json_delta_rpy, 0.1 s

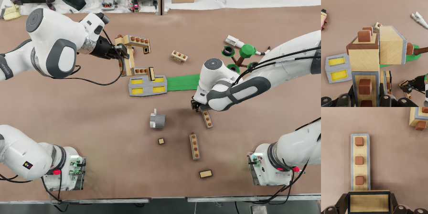R 264 -207 34, -19 -5 -98, -24 97 0, 63. L 379 172 361, 23 -50 -84, -12 -87 49, 31. Camera -94 18 1032, 35 1 -94, -1 -100 -1

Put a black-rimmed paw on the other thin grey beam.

{"right": {"grip": 0.34}, "left": {"grip": 0.00}}
